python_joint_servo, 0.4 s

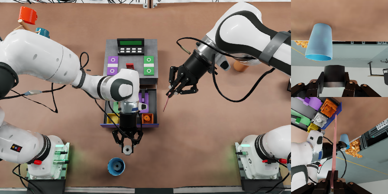R joints 10 -28 33 -138 67 102 67, 159 -63 385, -47 59 -66, -77 -63 -2, 7. L joints -21 20 -44 -136 -41 111 -37, -18 109 161, -87 3 -50, -3 -100 -1, 40. Camera -99 22 1033, 36 1 -93, 0 -100 -1
right.servo_j([0.173, -0.485, 0.580, -2.409, 1.170, 1.780, 1.175])
right.gripper.move(0.007)
left.servo_j([-0.373, 0.349, -0.762, -2.372, -0.721, 1.935, -0.641])
left.gripper.move(0.040)

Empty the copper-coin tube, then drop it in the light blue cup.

right.servo_j([0.172, -0.473, 0.583, -2.401, 1.169, 1.781, 1.178])
right.gripper.move(0.000)
left.servo_j([-0.424, 0.309, -0.809, -2.432, -0.657, 1.937, -0.589])
left.gripper.move(0.000)
